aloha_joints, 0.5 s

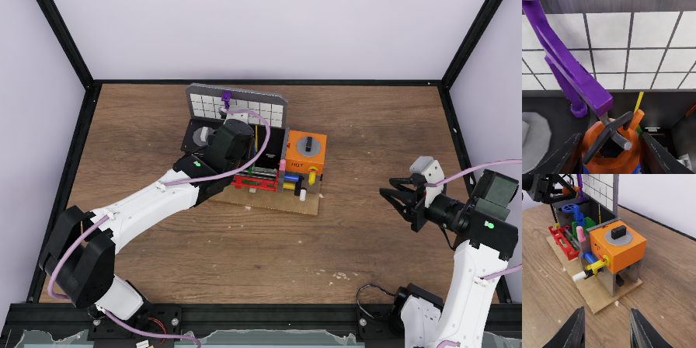R joints -29 46 49 -57 -63 -51, 215 -244 268, 66 66 -37, 71 -71 1, 28. L joints -42 88 65 -12 -26 -18, 381 74 217, 85 -14 -51, -16 -99 0, 37. Camera -178 25 979, 51 -1 -86, 0 -100 1
[-0.727, 1.537, 1.130, -0.205, -0.462, -0.313, 0.38, -0.508, 0.806, 0.862, -1.002, -1.097, -0.897, 0.28]

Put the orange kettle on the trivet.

[-0.725, 1.555, 1.085, -0.179, -0.432, -0.315, 0.00, -0.508, 0.806, 0.862, -1.002, -1.097, -0.897, 0.29]
